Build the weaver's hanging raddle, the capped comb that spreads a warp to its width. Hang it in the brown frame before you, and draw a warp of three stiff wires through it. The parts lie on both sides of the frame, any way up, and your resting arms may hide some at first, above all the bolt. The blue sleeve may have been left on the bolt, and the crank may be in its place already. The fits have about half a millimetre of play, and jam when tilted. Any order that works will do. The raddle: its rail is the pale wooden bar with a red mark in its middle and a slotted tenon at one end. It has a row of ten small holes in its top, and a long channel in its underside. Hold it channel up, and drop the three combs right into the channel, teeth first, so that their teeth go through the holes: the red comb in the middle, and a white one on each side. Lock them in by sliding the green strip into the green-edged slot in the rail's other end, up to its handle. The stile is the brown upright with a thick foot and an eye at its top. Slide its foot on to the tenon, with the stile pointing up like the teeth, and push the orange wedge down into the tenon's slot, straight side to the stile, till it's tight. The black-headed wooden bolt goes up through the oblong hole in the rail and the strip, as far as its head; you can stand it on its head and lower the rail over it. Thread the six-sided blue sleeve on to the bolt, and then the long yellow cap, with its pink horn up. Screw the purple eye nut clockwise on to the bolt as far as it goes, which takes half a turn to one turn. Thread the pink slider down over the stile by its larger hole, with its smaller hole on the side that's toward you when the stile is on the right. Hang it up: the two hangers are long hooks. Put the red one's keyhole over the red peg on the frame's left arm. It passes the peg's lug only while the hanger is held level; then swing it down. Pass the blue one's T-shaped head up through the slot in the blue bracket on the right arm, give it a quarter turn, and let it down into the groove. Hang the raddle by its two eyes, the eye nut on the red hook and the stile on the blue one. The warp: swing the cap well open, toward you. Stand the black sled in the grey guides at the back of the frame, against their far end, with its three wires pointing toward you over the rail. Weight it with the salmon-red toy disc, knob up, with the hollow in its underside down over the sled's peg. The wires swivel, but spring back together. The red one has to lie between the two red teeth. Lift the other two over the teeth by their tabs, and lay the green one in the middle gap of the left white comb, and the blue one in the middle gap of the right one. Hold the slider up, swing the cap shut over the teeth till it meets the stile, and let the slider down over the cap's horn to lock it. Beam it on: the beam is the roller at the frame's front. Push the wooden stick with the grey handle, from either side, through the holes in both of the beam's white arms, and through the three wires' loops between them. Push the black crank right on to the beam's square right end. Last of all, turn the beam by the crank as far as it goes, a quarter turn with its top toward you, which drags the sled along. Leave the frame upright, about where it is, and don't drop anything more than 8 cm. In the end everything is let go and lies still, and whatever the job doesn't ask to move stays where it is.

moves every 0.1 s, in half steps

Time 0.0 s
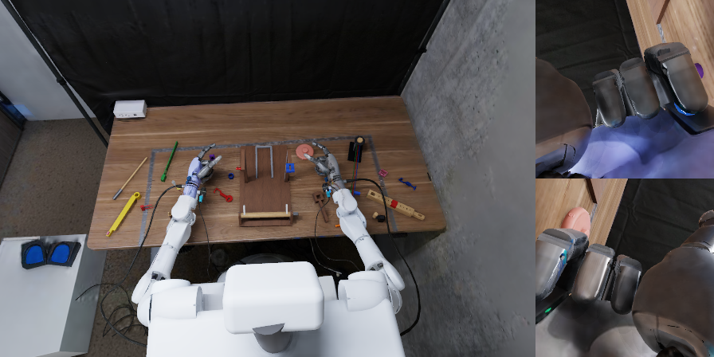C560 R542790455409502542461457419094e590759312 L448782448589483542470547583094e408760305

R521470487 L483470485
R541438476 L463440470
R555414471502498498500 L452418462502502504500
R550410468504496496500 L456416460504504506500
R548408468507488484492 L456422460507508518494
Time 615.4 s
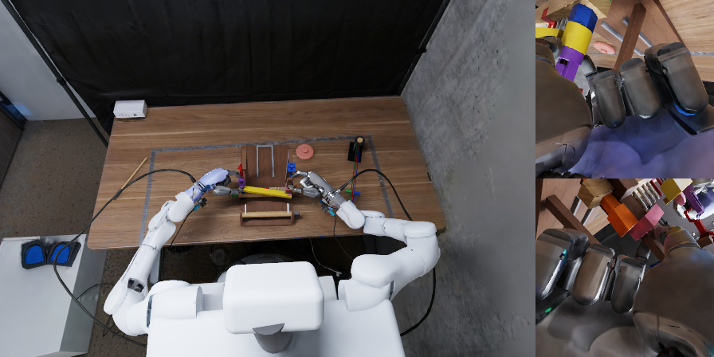C560 R520785415405533499501500400008e609727335 L473788413575566496507499600021e395752298

R503504514 L501502516
R503502516 L501502516
R503502514 L501502516
R503502514 L501502516
R504502508 L502502510
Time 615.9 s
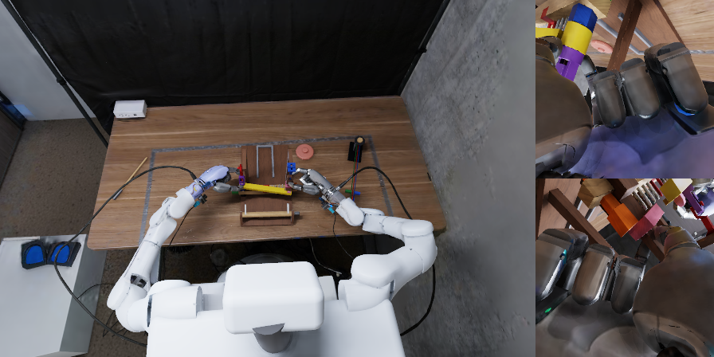C560 R520786418405533499501500400008e608728336 L473788416575566495507499600021e396752301

R502502504 L502500504
hold
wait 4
R502506500 L500506502
R502510500 L500510500
R502512500 L500512500
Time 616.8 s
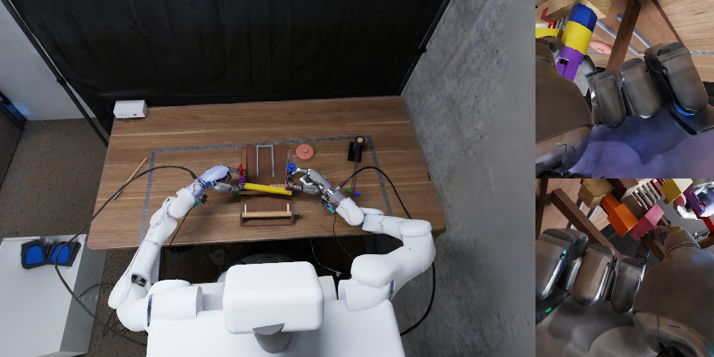C560 R520787418406533499501500400008e607728337 L473789417575566495507499600021e396753302

R502512500 L500512500
R502508500 L500508500
R502506498 L498504500
R502504498
R500504498
R500506498
R502506498
R502504498
R502504498
R502504498
R502506498
R502506498
R502504498
R502504498
R502504498500502500514 L500502500500500500514
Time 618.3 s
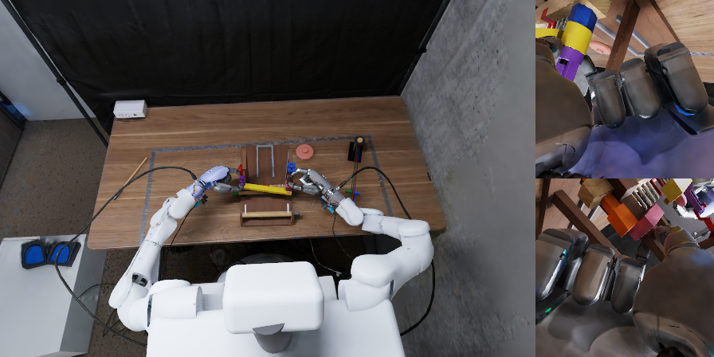C560 R520787419405532500500500400008e606729337 L473790417575565496507498600021e397753302

R502504498500502500508 L500502500500500500508
R502504498 L500500498500502500505
R502504498 L502498498
R502504498
hold
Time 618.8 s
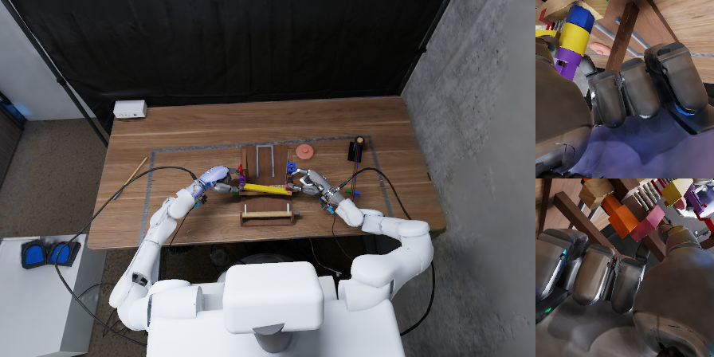C560 R520788418405532500500500400013e606730337 L472790417575566495508498600025e397753302

R504504500500500498511 L500500500500500498511
R506508498500500498511 L496500498500500498511
R506506498500500500506 L498500500500500500506
R502504498
hold
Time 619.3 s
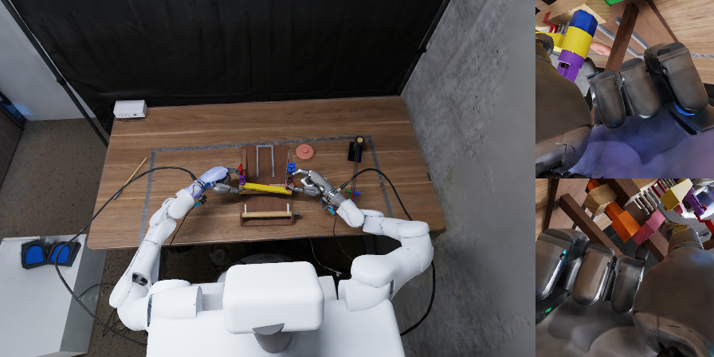C560 R521789418406533500500500400022e606730337 L472790417576565495508499600035e397753302

hold
hold
hold
hold
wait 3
R520494501
